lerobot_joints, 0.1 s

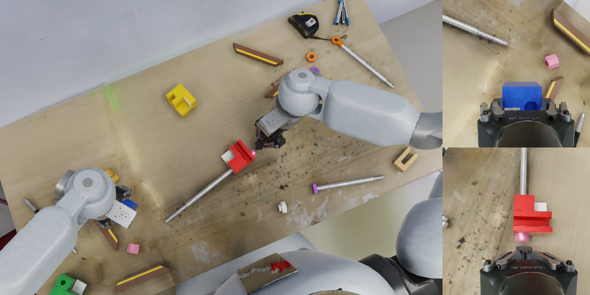R joints -36 43 -32 93 -13 -16 -65, 346 -160 29, -9 33 -94, 96 26 0, 0. L joints 13 -30 59 -109 27 4 70, 338 238 86, -1 0 -100, -59 81 1, 66. Camera 145 41 1239, 20 -9 -98, -42 -91 0
{"right_j1.pos": -36.0, "right_j2.pos": 42.8, "right_j3.pos": -32.5, "right_j4.pos": 92.9, "right_j5.pos": -12.9, "right_j6.pos": -16.1, "right_j7.pos": -64.9, "right_grip.pos": 0, "left_j1.pos": 13.2, "left_j2.pos": -30.0, "left_j3.pos": 59.2, "left_j4.pos": -109.4, "left_j5.pos": 26.9, "left_j6.pos": 3.7, "left_j7.pos": 69.8, "left_grip.pos": 65}

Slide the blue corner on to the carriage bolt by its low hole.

{"right_j1.pos": -36.0, "right_j2.pos": 42.8, "right_j3.pos": -32.5, "right_j4.pos": 92.9, "right_j5.pos": -12.9, "right_j6.pos": -16.1, "right_j7.pos": -64.9, "right_grip.pos": 0, "left_j1.pos": 14.4, "left_j2.pos": -29.7, "left_j3.pos": 61.5, "left_j4.pos": -113.6, "left_j5.pos": 31.5, "left_j6.pos": 2.4, "left_j7.pos": 69.1, "left_grip.pos": 25}
